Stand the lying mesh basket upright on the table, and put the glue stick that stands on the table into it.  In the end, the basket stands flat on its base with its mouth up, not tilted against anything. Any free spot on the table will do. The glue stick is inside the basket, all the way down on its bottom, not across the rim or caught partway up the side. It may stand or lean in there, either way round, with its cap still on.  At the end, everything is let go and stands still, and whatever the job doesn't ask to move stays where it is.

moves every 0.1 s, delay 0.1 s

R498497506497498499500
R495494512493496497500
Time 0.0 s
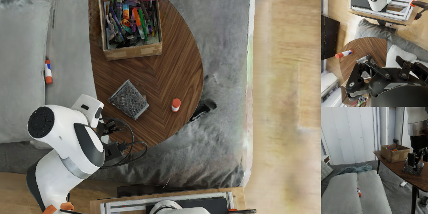C579 R464752274528596502410527465088e508657176

R490490523487493495500
R487485534482491492500
R485485543478490491500
R483487549475489490500
R481491551474489490487
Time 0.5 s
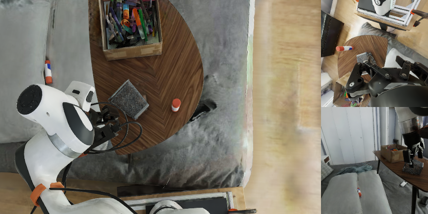C579 R462749281535593490416526452088e503654193

R479493552474489490487
R478496552474489491479
R479497552475489491489
R480500552475489491481
R481503550476489491489
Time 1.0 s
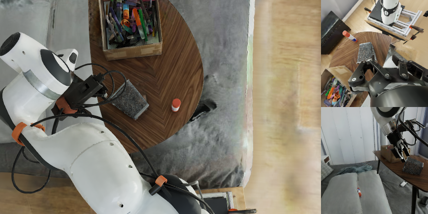C579 R457749297548582470427519434065e495658227

R484502539482492494490
R485506533484493494489
R488505528486494495490
R491503525487493495491
R492502523489494496500
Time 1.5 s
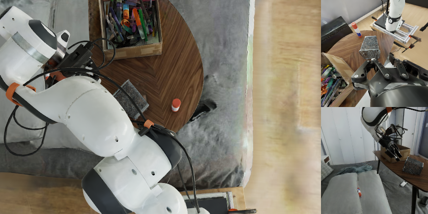C579 R454753307557571459434509425046e488671250

R493500518492496497500
R496500514493497497500
R499499510494497497500
R502500508494496497500
R503501507494496497500
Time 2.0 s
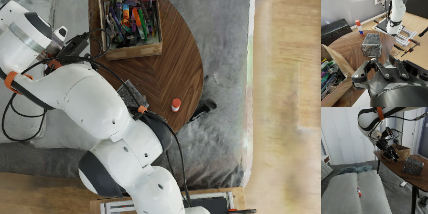C579 R453756310560566455437504422047e484679257

R504502506494496497500
R503501506495497497500
R502498506497497498500
R501496506498498498500
R501493506
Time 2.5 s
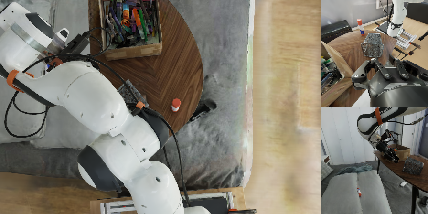C579 R454759311563563454440501420047e483681260

R501492505
R500492505
R500493505
R500494505
R500497504
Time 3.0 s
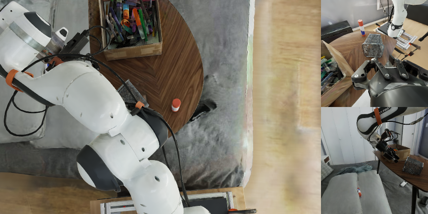C579 R454757311564562454440502420047e482682260

R500499502
hold
hold
hold
hold
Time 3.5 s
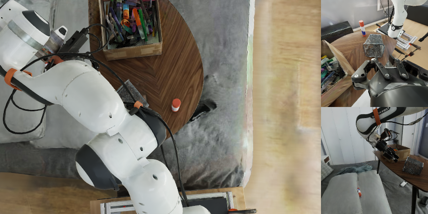C579 R454757312564561454441502420047e482683260

hold
R505504492
R509508484
R516515477500499500500
R521519472
R520516475502499502500
R521514475502500502500
R520512476502501503500
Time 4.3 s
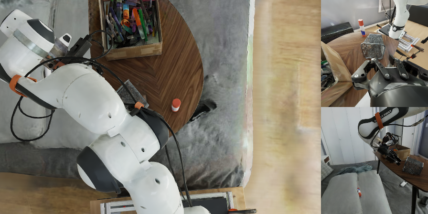C579 R458762308567559455443502418047e483680258

R518512477502501503500
R516512478502502503500
R512510480502502503500
R510509481501502503500
R509508481502502503500
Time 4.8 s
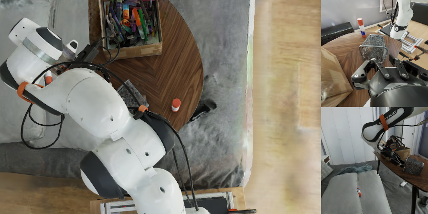C579 R463765305567559456444502417047e486676256

R508508482502502504500
R508508482502503504500
R509508482501503504500
R507506484501503503500
R505505485501503503500
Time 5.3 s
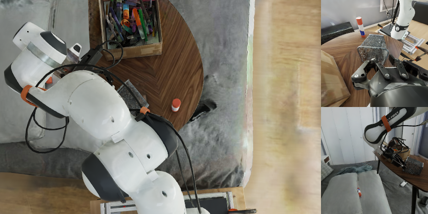C579 R465767303567559456444502417047e487675255

R503504486502503503500
R502503487502503504500
R501503487502503504500
R501502487502503504500
R503501488502502502500
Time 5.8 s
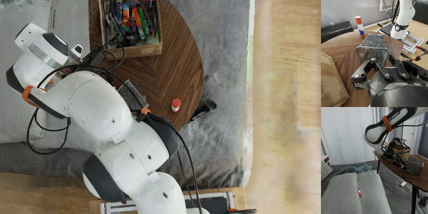C579 R465768302566561455443501418047e488674254

R503502489
R503503491
R501504494
R500504497
R499502500
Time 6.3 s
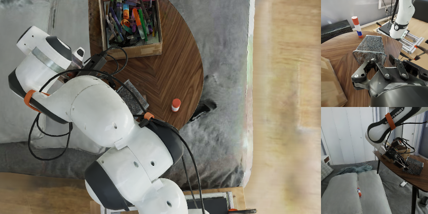C579 R466768299565562456442502418047e490671251

R499501502
R499500503
R499500503
R498500503
R498500503
R498500503
R498500503
R498500503
R498500502
R499501501
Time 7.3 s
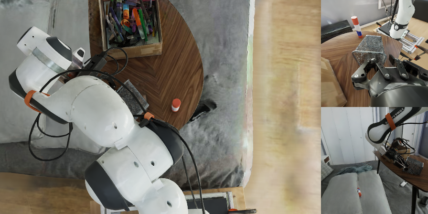C579 R466768300565562456442502419047e490671251

hold
hold
hold
hold
hold
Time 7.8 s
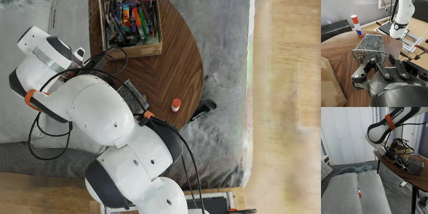C579 R466769300564562455442502419047e489671252

R501498500
R501498500
R501498500499500500460
R501498500499500500460
R501499500499500500460
R500500500500500500467
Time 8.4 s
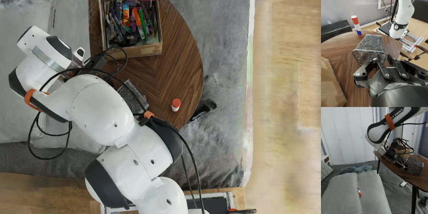C579 R466768300565562455442502419030e489671252

R500500500500500500476
R500500500500500500486
R500500500500500500495
hold
hold
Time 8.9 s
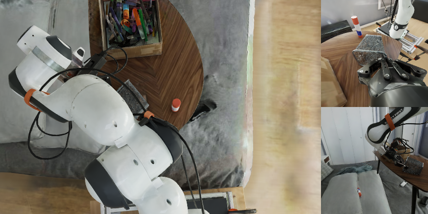C579 R466768300565562455442502419005e489671252

hold
hold
hold
hold
hold
R500500500500500500490
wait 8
R500492501503501503495
R499483503507501506495
R498476505513503510495
R498472507518505515495
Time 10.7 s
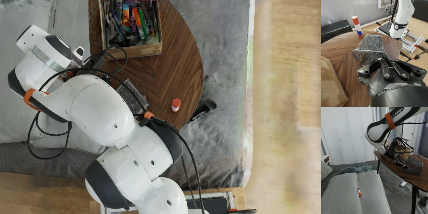C579 R464766301563565457441503419005e491669249

R501472505522506517495
R505475502523506518495
R508480498524506518495
R510484496524506517495
R511488495524505517495
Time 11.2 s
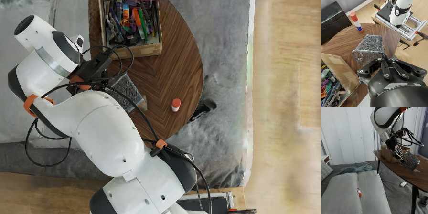C579 R461758306545584470435508425005e495660235

R512490495524505517495
R513492495524505517495
R514493495524506517495
R514495495524506516495
R514496495524506516495
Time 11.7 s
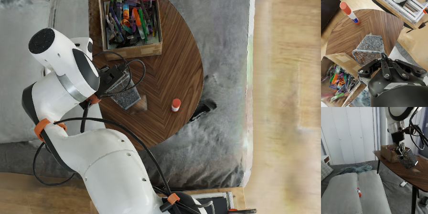C579 R460753309522597495426513434005e500653211

R514498495524506516495
R514499495524506516495
R514501495525506516495
R514502494525506516495
R513503493525505516495
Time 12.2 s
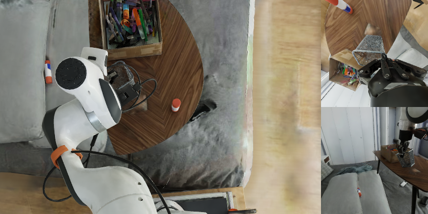C579 R460752312502598521418514444005e504653193

R513504492524505516495
R513505492522505515495
R513505492520505514495
R513504491514503509495
R512503491509502505495
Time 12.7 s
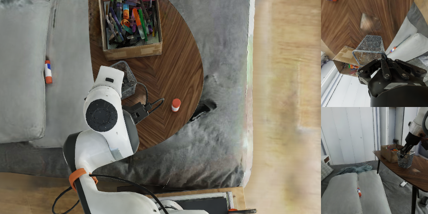C579 R460753312486589544413510452005e508655182

R511500493506501502495
R510499495505500501495
R509499495504500500495
R509500495504500500495
R508501495
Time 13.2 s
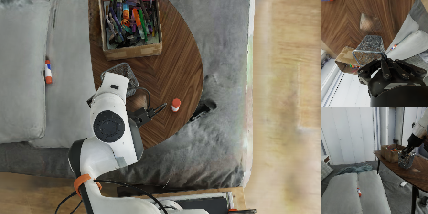C579 R462753311485587547412510453005e509656179

R506500496
R504500497
hold
hold
R499500502
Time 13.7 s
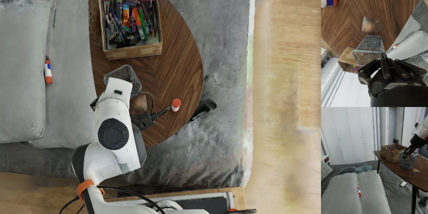C579 R464753310485586549412512453005e509657176

R498500502
R498501502
R498501502
R498501502
R499501502
R499500502
R499500503
R499500503
R499500503
R500500503
R500500502
hold
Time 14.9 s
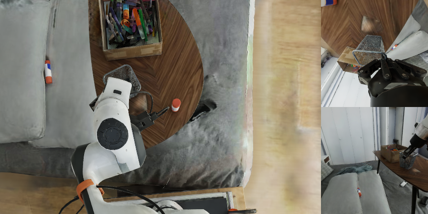C579 R463753310485586549412512453005e509656177

hold
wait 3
R500503500
R500506500
R501507500
R501509500
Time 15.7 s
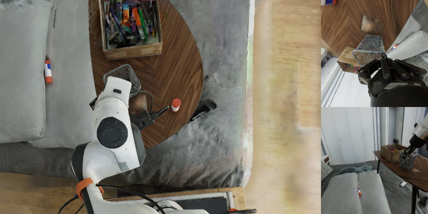C579 R463754310485586549413512453005e509656178

R501510499
R501509499
R501511498
R502512497
R502511497
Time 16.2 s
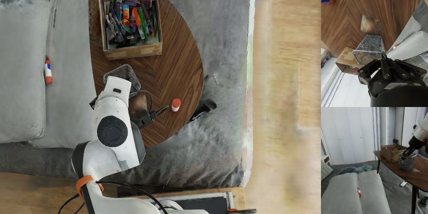C579 R463756311485586548413511453005e508655180

R503512497
R503512496
R500500500
R500500500
hold
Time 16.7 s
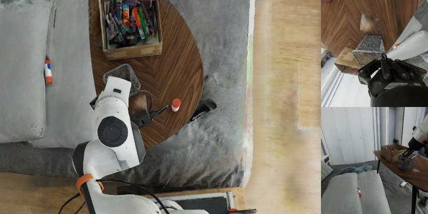C579 R462757312485586549413512453005e508655182

hold
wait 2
R500500499500500500530
R500500499500500500530
R500500499500500500528
R500501499500500500519
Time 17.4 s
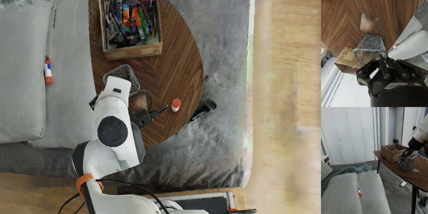C579 R462757312485586549413512453024e508655182

R500501498499500500510
hold
hold
hold
hold
hold
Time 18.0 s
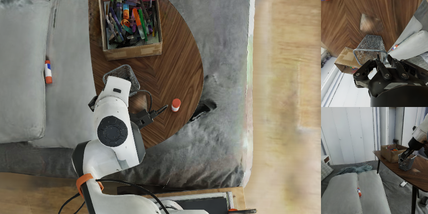C579 R462757312485586549413512453034e508655182

hold
hold
hold
R502489494498502500500
R505479488496504500500
R512462480492508500500
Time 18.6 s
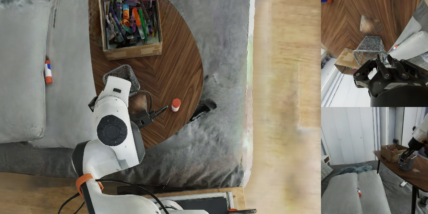C579 R462757311486587547412511454034e508655180

R519447473490511500500
R532440470489514499500
R542439470489515499500
R550453478490514499500
R553467485491513498500
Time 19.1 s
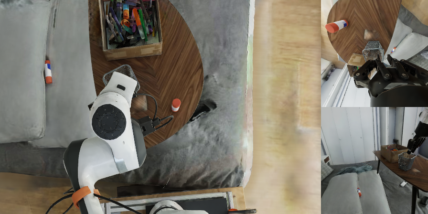C579 R471738300491594533406503466034e510661166

R551479492491511498500
R551490498491511498510
R551495503491510498510
R550499505491510498508
R550505509490510498508
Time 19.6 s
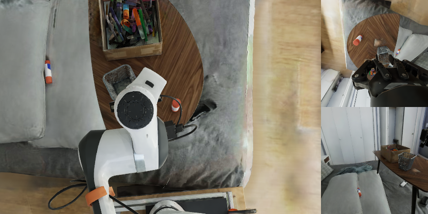C579 R488732297495597524402500479045e509663162

R550509512489509498508
R548512513489509498508
R547516515489508498508
R542518515490507498507
R538518514491506498506
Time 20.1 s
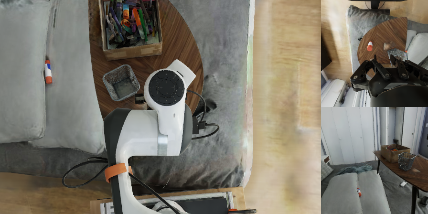C579 R506736299498599512400499493060e507659171

R532516513492505498500
R522511510494503498500
R516511509495502499500
R513511507496502499500
R512512506496502499500
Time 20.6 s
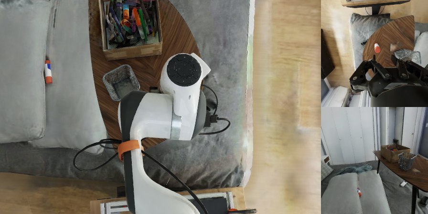C579 R513741301499600505400499499060e507656179

R512512506497502498500
R511511506497502498500
R511510506497502498500
R510510507498502498500
R510510507498502498500
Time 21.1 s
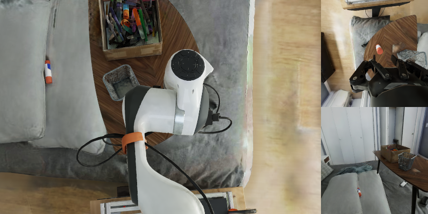C579 R515744302499600501400499501060e507655182

R509507506
R508505507
R507503507
R506502506
R506502506
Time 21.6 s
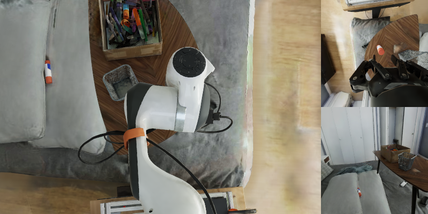C579 R516746302499600499400499502060e507654185

R506502506
R505502505
R503502505
R501501504
R500501503
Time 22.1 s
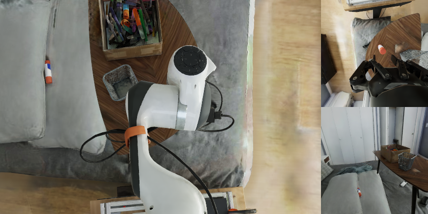C579 R518746303500600499400500503060e506654186

hold
hold
hold
hold
hold
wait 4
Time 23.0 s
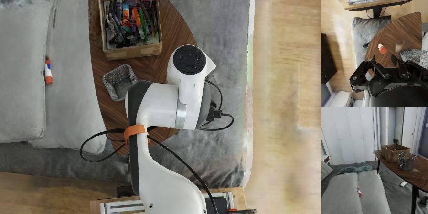C579 R518747303500600500400500502060e506654186

R498508493
R496517487
R496525486
R496529486
R497526488
R497522490
R498516492
